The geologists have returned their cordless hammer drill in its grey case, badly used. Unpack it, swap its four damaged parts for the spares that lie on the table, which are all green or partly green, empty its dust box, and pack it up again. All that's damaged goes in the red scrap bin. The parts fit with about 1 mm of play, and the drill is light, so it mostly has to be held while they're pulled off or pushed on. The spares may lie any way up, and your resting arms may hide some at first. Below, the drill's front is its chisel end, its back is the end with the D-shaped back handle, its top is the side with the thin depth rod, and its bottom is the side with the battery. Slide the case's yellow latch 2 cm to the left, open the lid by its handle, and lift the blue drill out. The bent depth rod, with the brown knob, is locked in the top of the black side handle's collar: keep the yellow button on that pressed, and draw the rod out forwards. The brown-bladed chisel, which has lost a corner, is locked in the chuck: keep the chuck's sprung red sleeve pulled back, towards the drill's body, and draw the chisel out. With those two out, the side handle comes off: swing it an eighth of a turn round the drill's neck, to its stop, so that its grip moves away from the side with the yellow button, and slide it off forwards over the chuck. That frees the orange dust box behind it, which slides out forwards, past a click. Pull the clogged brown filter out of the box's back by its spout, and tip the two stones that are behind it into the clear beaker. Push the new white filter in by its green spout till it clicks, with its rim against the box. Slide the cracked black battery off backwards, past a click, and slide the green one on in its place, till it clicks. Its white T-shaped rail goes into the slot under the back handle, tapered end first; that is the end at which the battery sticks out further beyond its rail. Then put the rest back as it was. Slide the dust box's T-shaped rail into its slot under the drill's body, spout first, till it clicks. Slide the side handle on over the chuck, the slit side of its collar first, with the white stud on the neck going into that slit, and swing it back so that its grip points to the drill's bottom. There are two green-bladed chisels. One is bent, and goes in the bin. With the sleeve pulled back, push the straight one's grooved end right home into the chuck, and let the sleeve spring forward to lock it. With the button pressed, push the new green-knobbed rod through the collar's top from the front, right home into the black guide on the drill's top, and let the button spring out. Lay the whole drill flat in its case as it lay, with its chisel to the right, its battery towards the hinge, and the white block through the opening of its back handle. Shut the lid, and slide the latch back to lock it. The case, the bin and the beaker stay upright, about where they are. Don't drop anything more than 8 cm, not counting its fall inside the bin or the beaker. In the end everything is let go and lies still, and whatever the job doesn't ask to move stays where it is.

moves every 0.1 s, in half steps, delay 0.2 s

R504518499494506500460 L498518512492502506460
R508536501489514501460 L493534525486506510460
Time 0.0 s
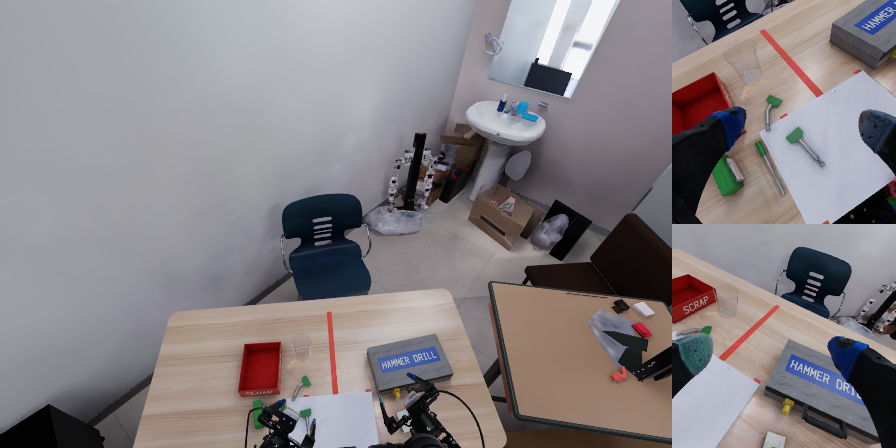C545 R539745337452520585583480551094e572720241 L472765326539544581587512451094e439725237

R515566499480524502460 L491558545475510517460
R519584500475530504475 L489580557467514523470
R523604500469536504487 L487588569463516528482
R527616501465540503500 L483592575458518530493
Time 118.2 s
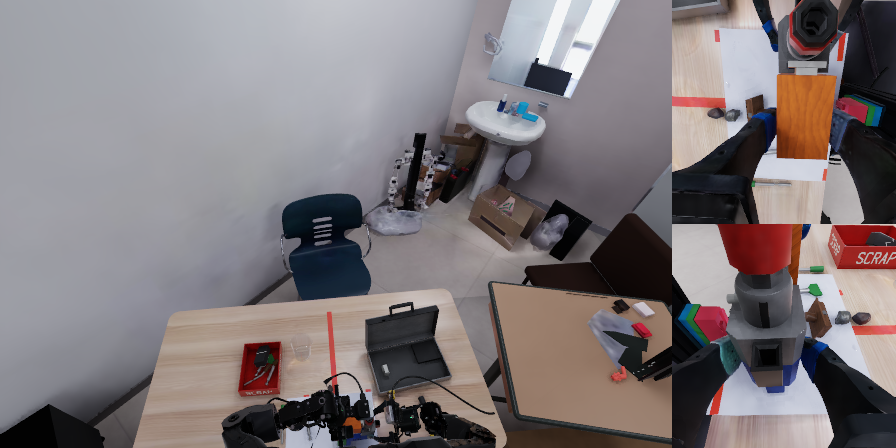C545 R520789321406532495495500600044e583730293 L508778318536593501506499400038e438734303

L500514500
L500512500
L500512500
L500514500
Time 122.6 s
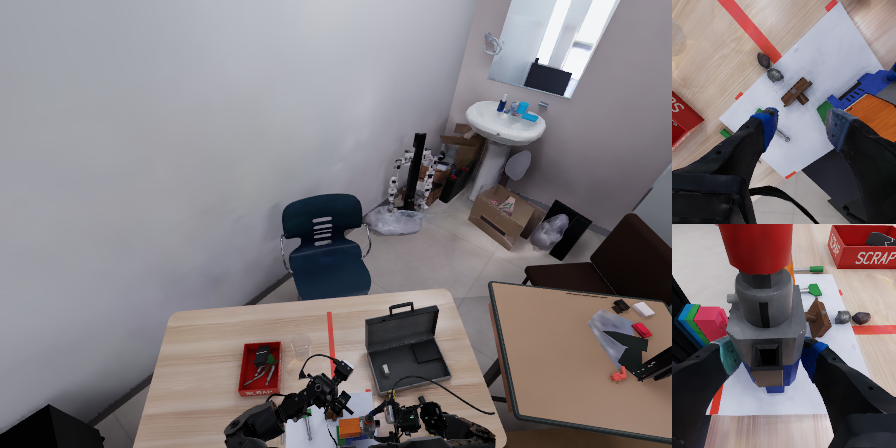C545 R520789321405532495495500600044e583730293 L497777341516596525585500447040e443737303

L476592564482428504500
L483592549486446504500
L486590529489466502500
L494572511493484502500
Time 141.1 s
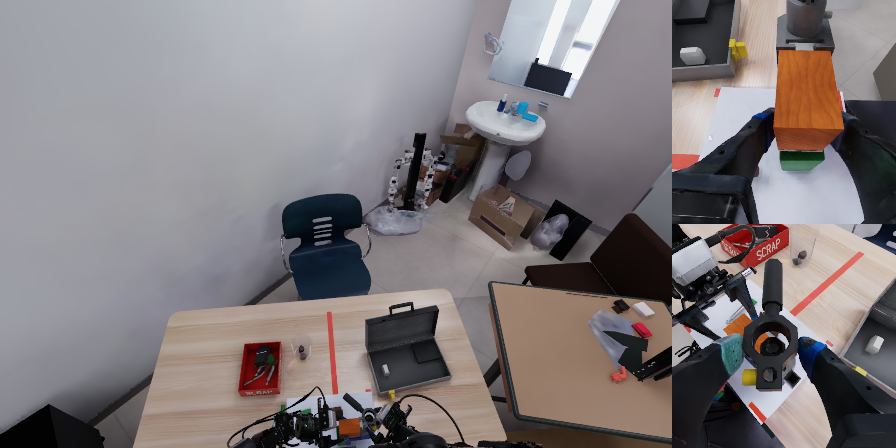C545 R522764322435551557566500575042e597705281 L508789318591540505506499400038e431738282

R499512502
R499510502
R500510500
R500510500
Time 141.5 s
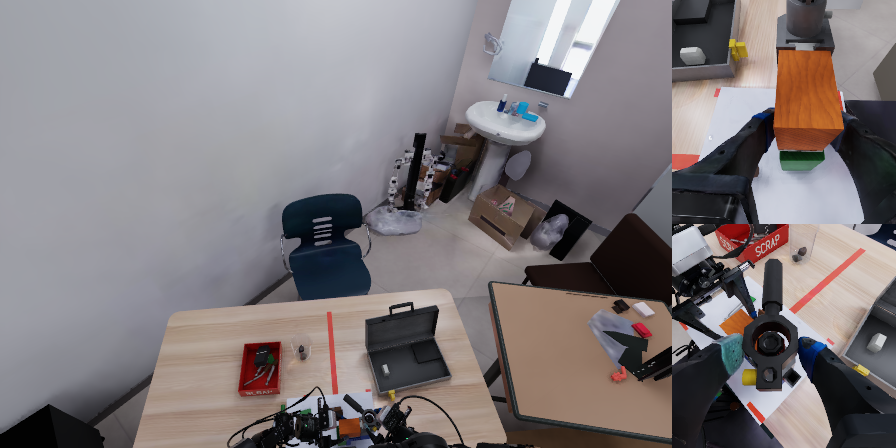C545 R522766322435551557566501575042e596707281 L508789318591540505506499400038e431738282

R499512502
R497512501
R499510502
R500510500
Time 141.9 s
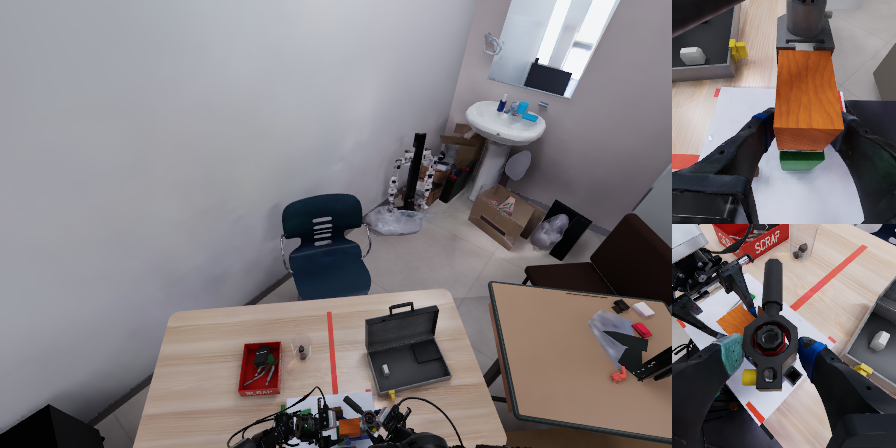C545 R522768322435551557566501575042e596709280 L508789318591540505506499400038e431738282

R499512502
R498510499
R499510502
R499512502
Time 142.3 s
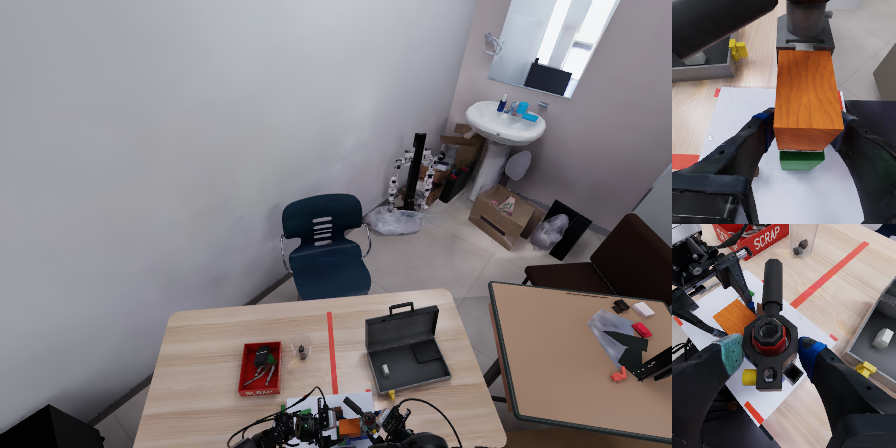C545 R522771322435551557566501575042e595711279 L508789318591540505506499400038e431738282

R499512502
R500512500
R500512500
R500512500
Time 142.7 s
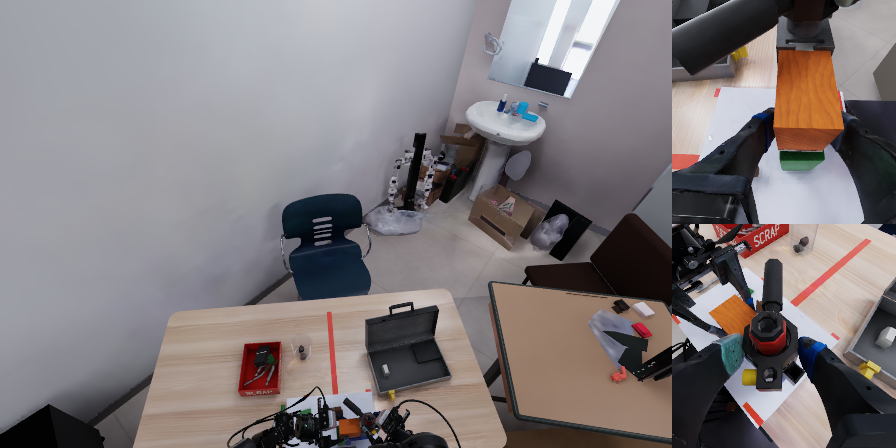C545 R522774322435550557566501575042e594713279 L508789318591540505506499400038e431738282

R500514500
R500516500
R502510501
R502508501
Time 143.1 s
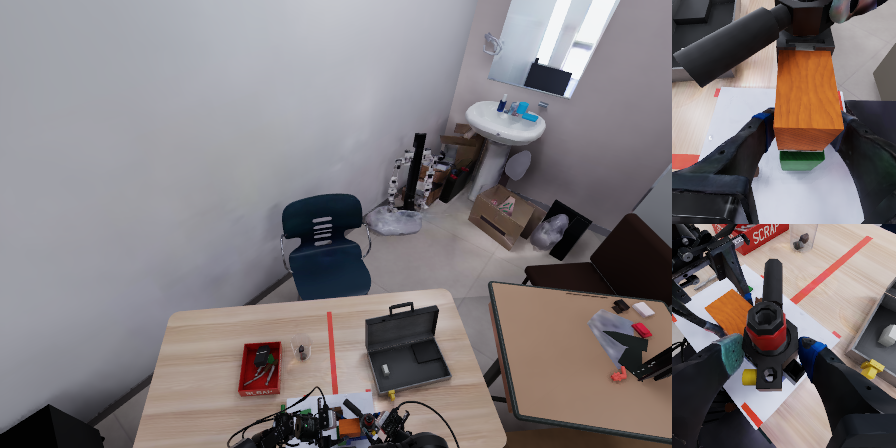C545 R522776322435550557566500575042e594715278 L508789318591540505506499400038e431738282

R500512500
R502510501
R501508498
R500500500500500500490
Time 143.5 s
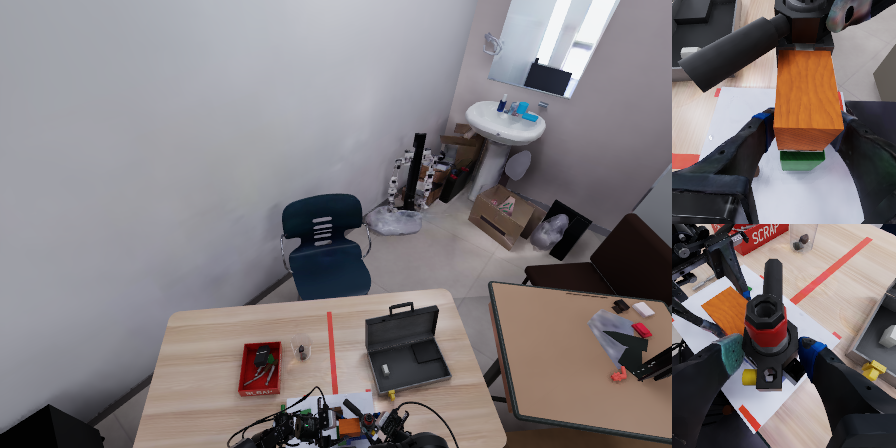C545 R522777322434548558566500575042e593716278 L508789319592540506507499400038e431738282

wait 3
R500500500500488500490
R499500497500476500490
R501500498500464500490
R500500500500460500490
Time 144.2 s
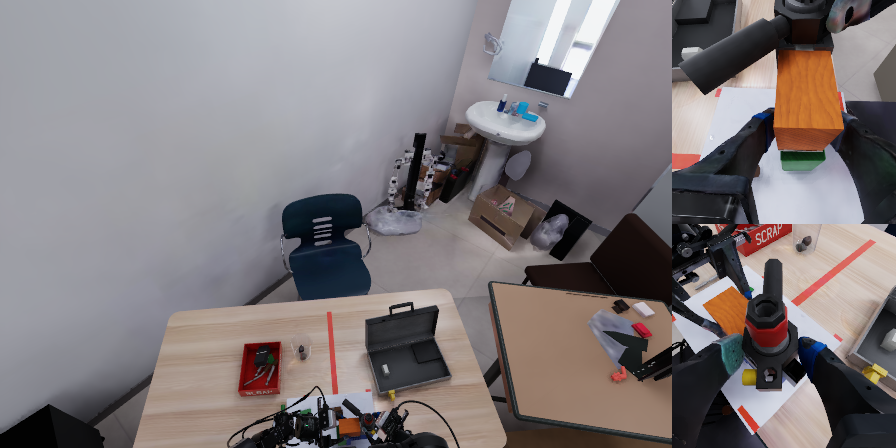C545 R521777322430548552560500580042e593716279 L508789319592540506506499400038e431738282

R500500500500456500490
R502502501500456500490
R502500501502458501490
R501500503502458501490
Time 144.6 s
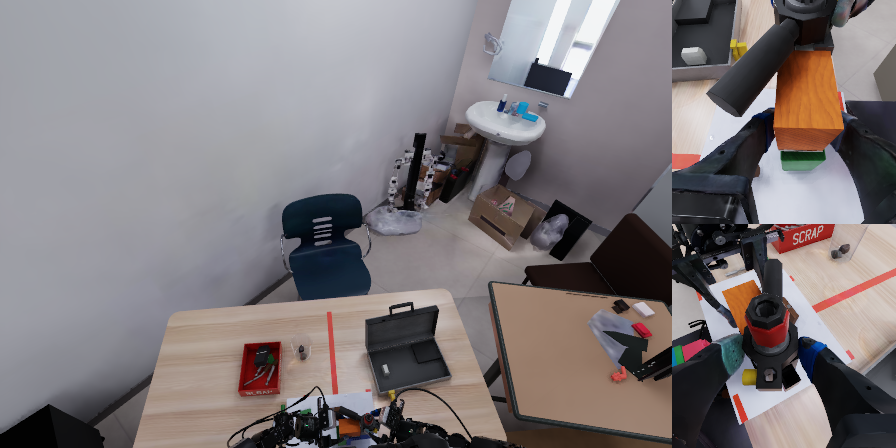C545 R521777322417548528533501594042e594715283 L508789319592540506506499400038e431738282

R499502502500458500490
R501502504500460500490
R501500504502470501490
R501500504502478501490
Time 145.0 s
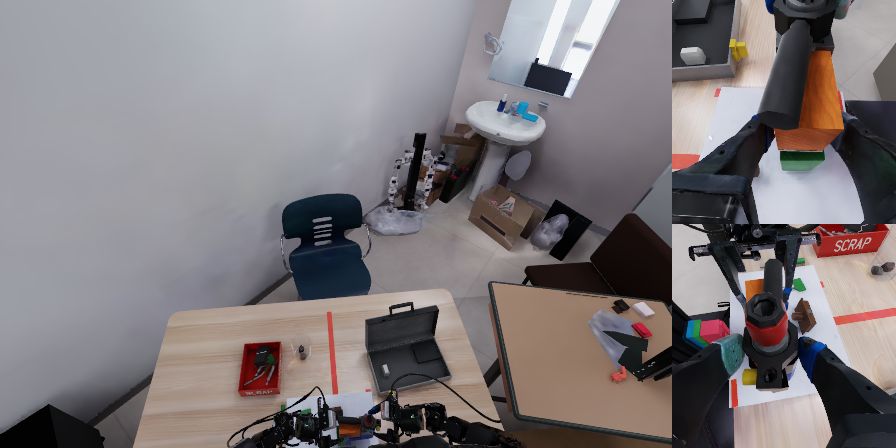C545 R521777322412548502503501600042e592718287 L508789318592540505506499400038e431738282

R501500504500488500490
R501500504e500496513
Re502494507
hold
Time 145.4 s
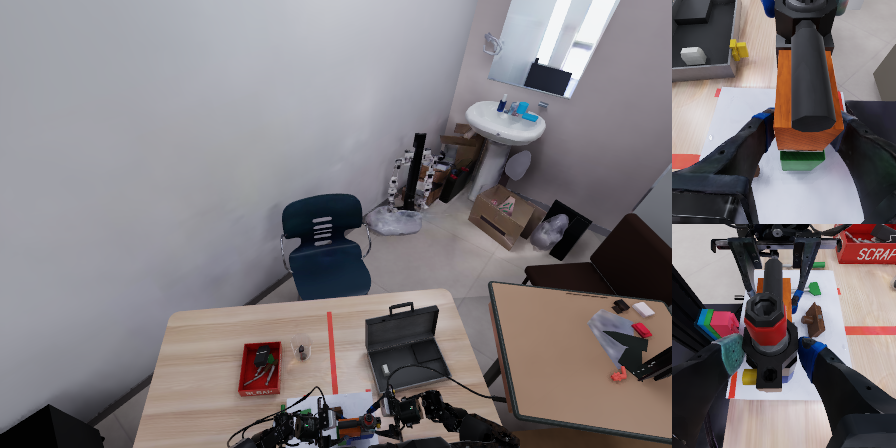C545 R520777322413548492492501600042e591720290 L508789319592540506506499400038e431738282

hold
hold
R501502503500502500521 L498500499500500500523
R501500503502502501521 L497500501500498500523
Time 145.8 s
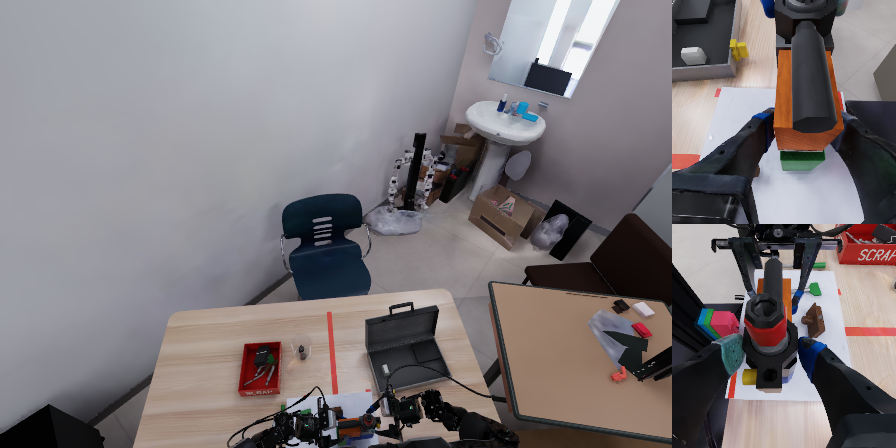C545 R520777322413548492492501600042e591719291 L508789319592540506506499400038e431738282

R502500501500500500515 L497500501500498500516
Le490490516
Re504486514 L477490499e476476513
Re503484516 L453484495
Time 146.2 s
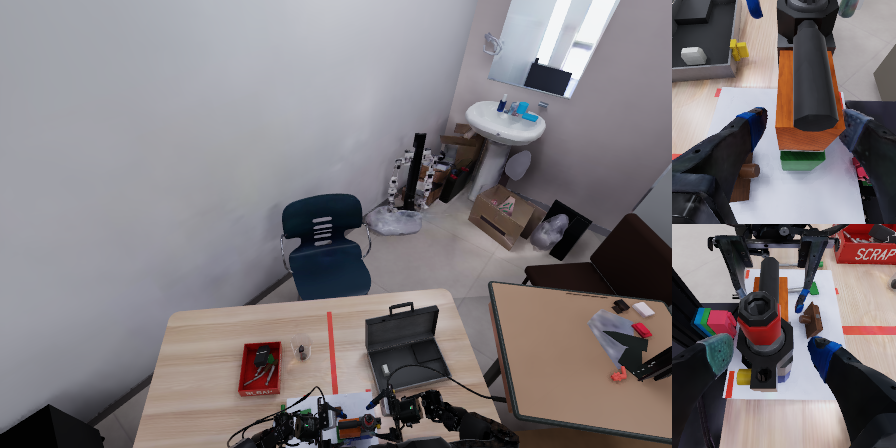C545 R521777322413548493492500600061e591719291 L508789319592540506507499400059e430737282

R504498501 L437482506492488506500
R501498503 L434486513483476511500
L433500524474460521473
L434512526465450528473
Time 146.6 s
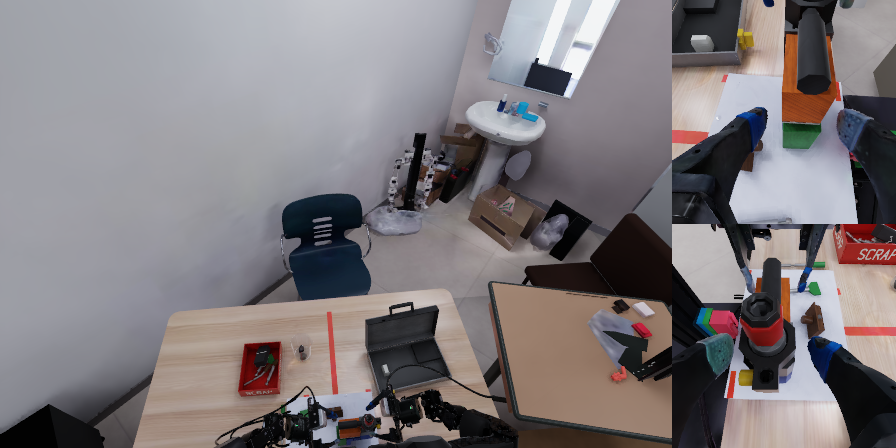C545 R520777322412548493492500600061e591718293 L497787320589544511515495401059e424731281

L437516529464446532483
L437514531464446532500
L437514531462444529500
L434514532464444530500
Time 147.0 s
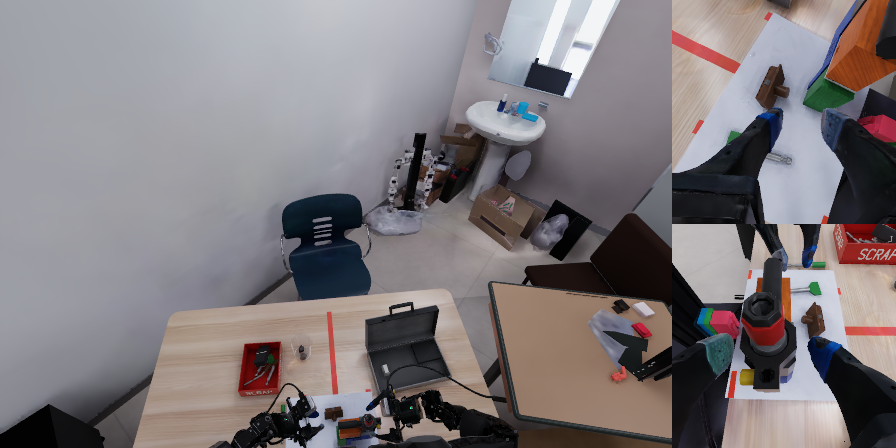C545 R521777322412548492492501600061e591718293 L484790326570567526552478418032e420726278

L434514532464444532500
L435512535464444532500
L439512536464444530500
L442512535462444529500
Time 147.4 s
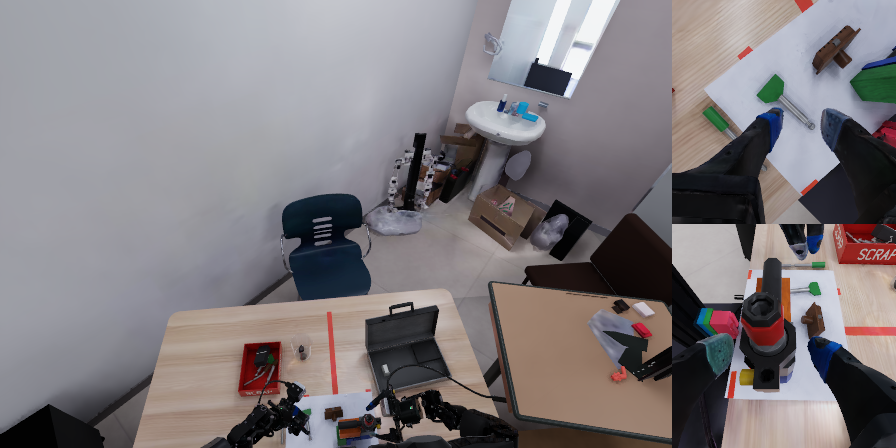C545 R521777322412548492492501600061e591717293 L470794332539588527585477452032e421726280

L437514536462442529500
L439512536465442528500
L450522527471454522500
L461532522479466518500
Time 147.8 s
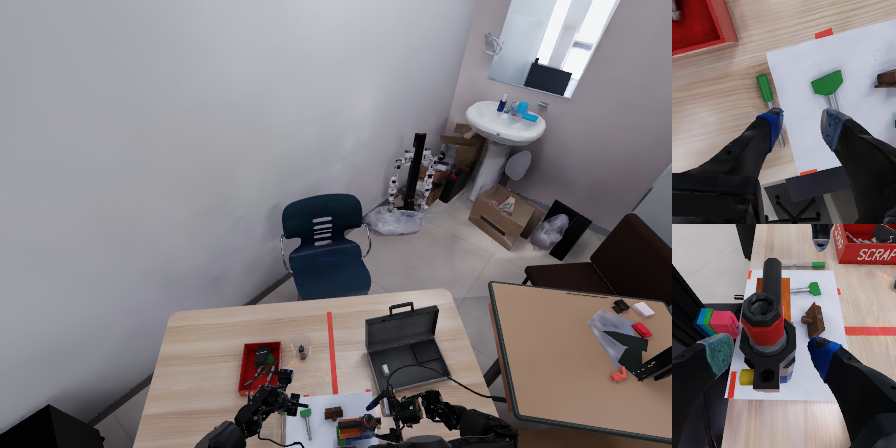C545 R521777322412548492492501600061e591717293 L459797338514598515598488488032e424729287

L479542506486482510500
L492544497492492504500
L499528496
L501512496
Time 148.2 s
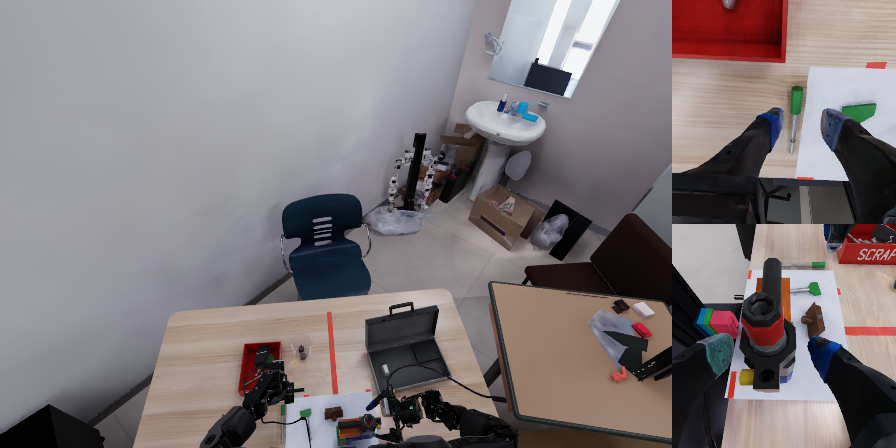C545 R521777322412548492492501600061e591717293 L452803343502600506600498509032e430732294

L501504496
hold
hold
hold
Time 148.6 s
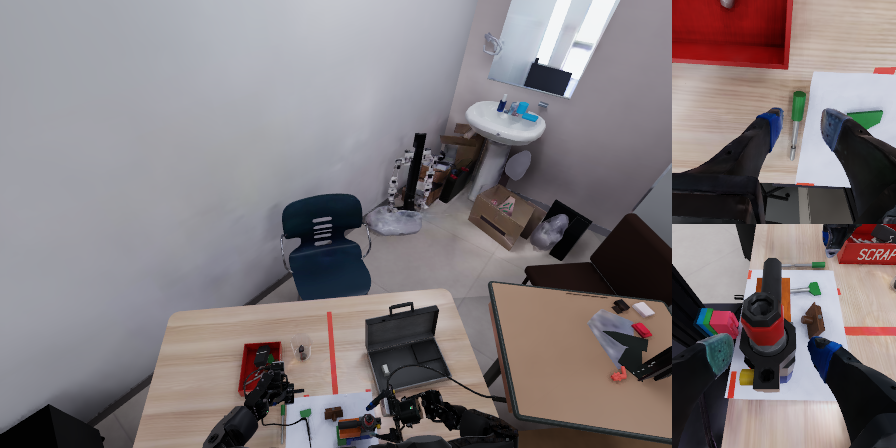C545 R521777322412548492492501600061e591717293 L452804342501600505600498509032e431733294

hold
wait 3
L501506498500502500500
L501512496500504500500
L500514494500506500500
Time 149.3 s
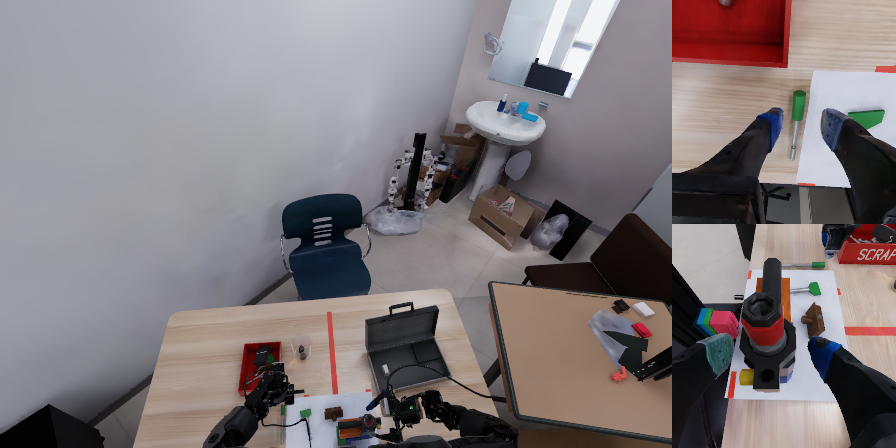C545 R521777322412548492492501600061e591717293 L452805342501600505600498509032e431733294

L501510492
L500512494
L501514496500502500500
L500516494497504501500
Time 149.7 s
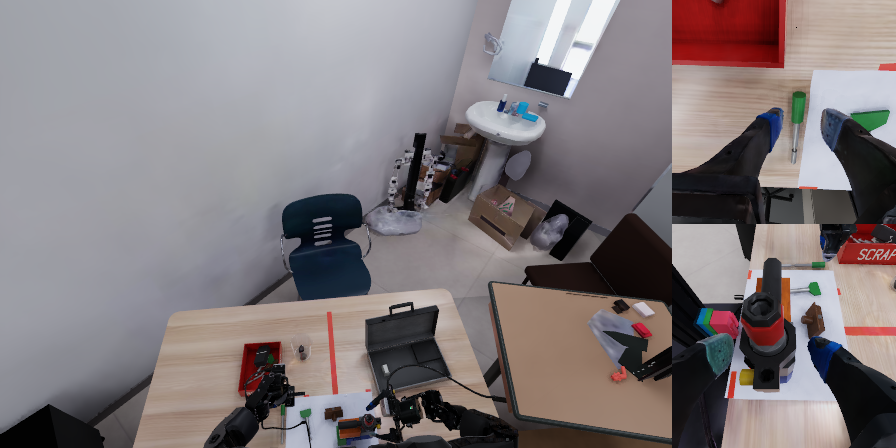C545 R521777322412548492492501600061e591717293 L453807341502600505600498507032e431734294

L500512494
L499512497
L497512501
L498516499
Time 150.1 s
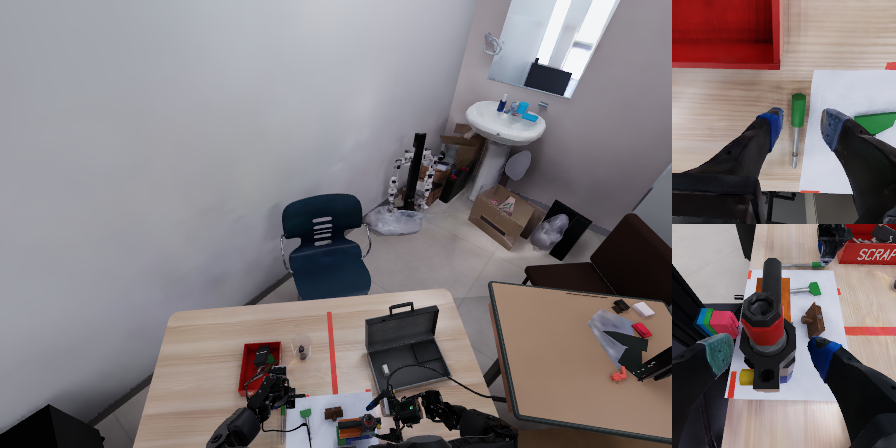C545 R521777322412548492492501600061e591717293 L453809341502600504600498505032e433735294

L499512497
L499512496
L499514497
L501516498
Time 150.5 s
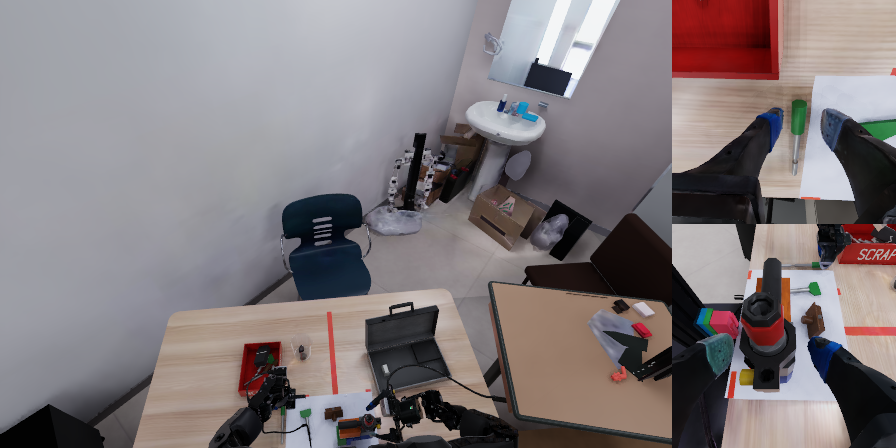C545 R521777322412548492492501600061e591717293 L453811341501600504600498505032e434735295

L499512497
L499512497
L500500500
hold
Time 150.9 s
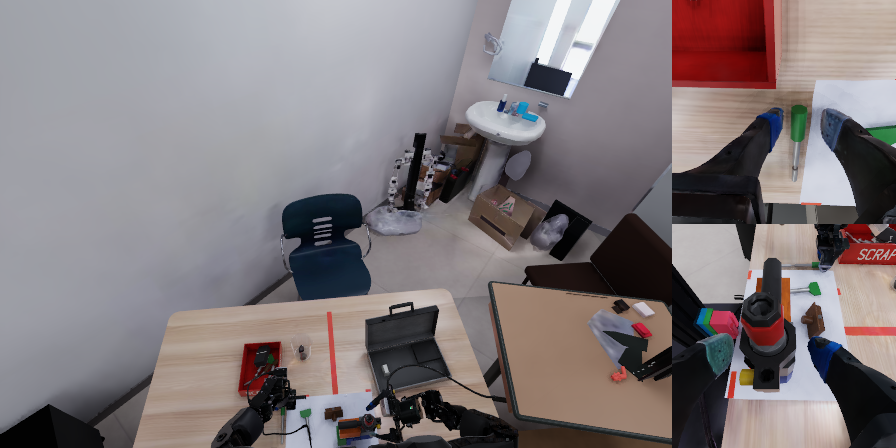C545 R521777322412548492492501600061e591717293 L453813341502600504600498505032e435736295

L501498498
hold
hold
hold
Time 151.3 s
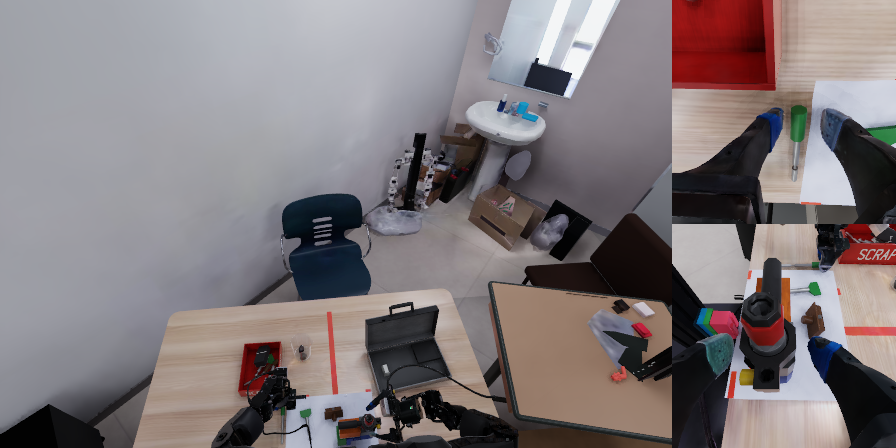C545 R521777322412548492492501600061e591717293 L453813341502600504600498505032e435736295

hold
R508500501500502513500
R519500500500502525500 L498498499
R531510496498502531500 L498498499500500500468
R532510492496502537500 L498498499498500499468
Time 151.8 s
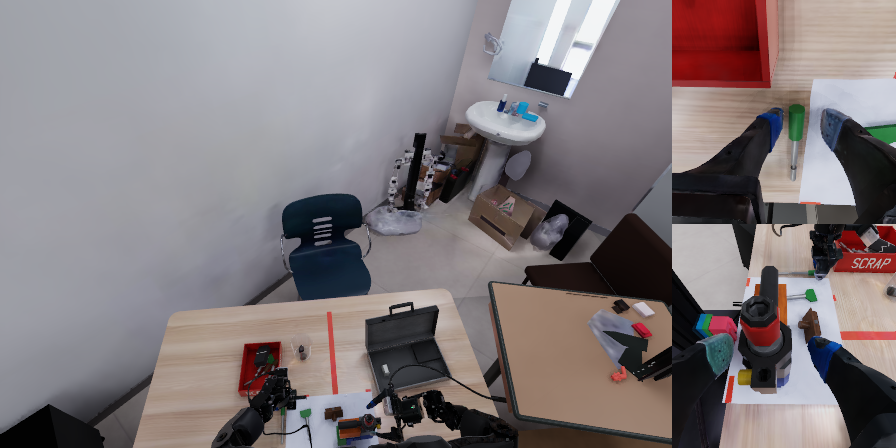C545 R522775323408539494493499600061e590719293 L454813341502600504600498505032e435736295

R529512495495502532500 L498500499498500499482
R524512498496502524500 L499500502500500500488
R511510498498502512500 L500500500500500500488
R505508498 L502498501501500498488
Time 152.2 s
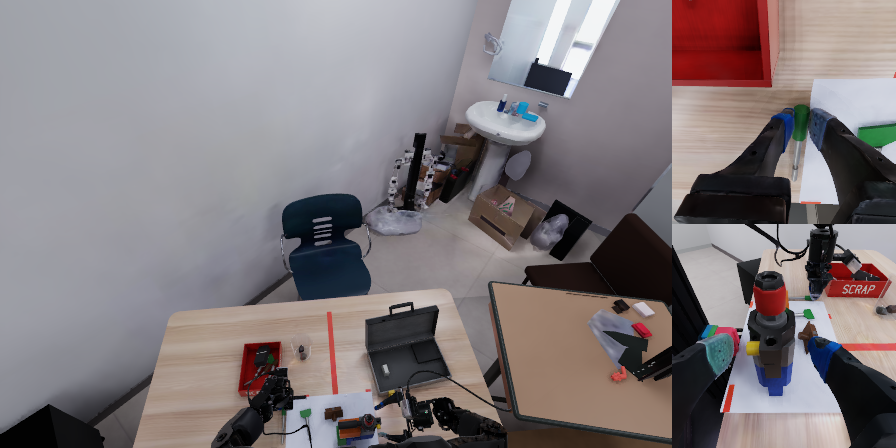C545 R528776322401515494494500600061e587723294 L453813341502600504600498505012e435736295

R499502497
R498502495
R497502497 L497480501
R497502497 L497458501
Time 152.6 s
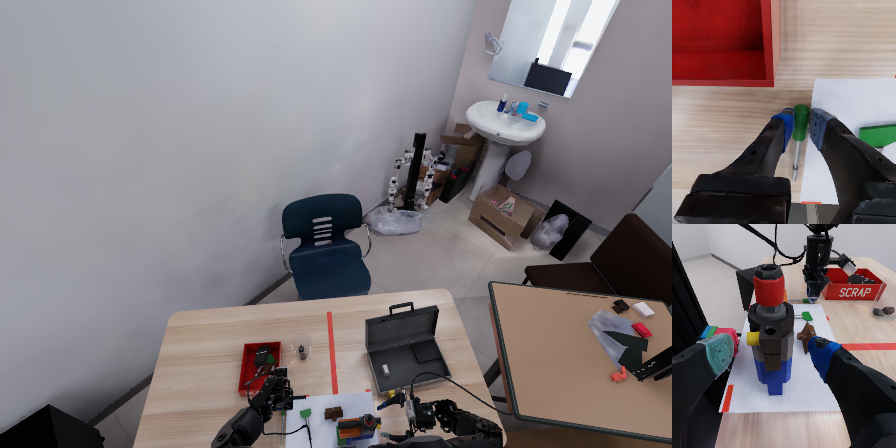C545 R529777322401515496495499600061e586725295 L453813341502600504600498505012e434735295

R499502497 L511430506505502498490
L525410515511506493490
L546392533524514485490
L557386538532520481490
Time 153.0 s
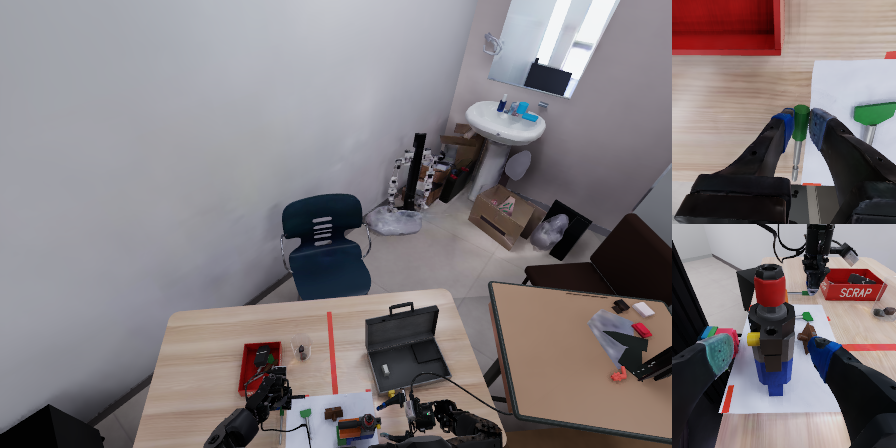C545 R529777322401515495495499600061e586725295 L454802340503600505600497503012e429732293

L568384536536522481490
L572384531539522479490e491496484
L585390512544528475490e491504470
L595400494550530473490
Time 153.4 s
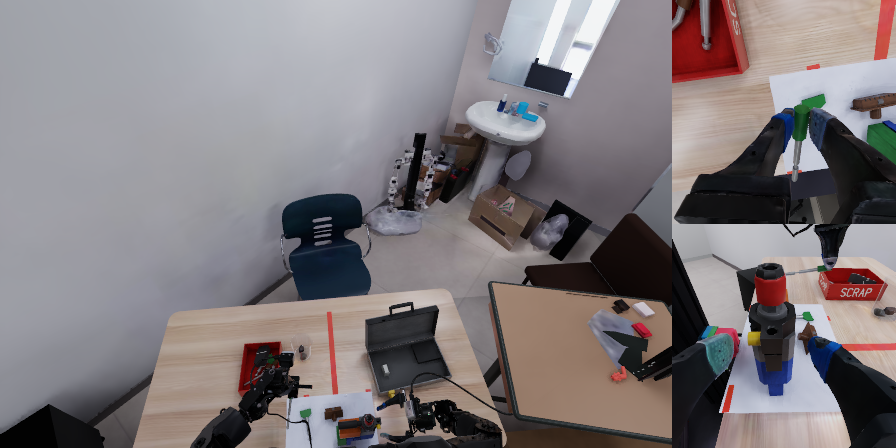C545 R529777322401514495495500600061e586725295 L464783347515596524599487490012e425728291

L603412476550534471490
L605412470553534469490
R498500499500500500460 L603412470553534469490
R498500499500500500460 L605412466552534471490
